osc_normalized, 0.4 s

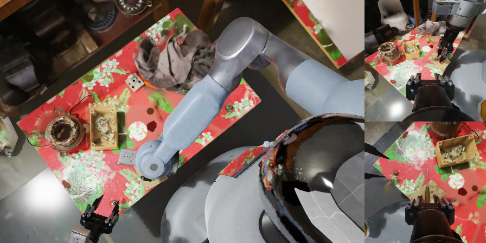R 278 136 22, 10 8 -99, 67 -74 0, 41. L 265 284 89, 37 -55 -75, -83 -56 -1, 49. Camera 113 129 1287, 17 -13 -98, -62 -78 0

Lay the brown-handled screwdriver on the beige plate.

[-0.001, -0.057, 0.210, -0.001, -0.002, 0.000, 0.19, 0.000, 0.000, 0.000, 0.000, 0.000, 0.000, 0.03]
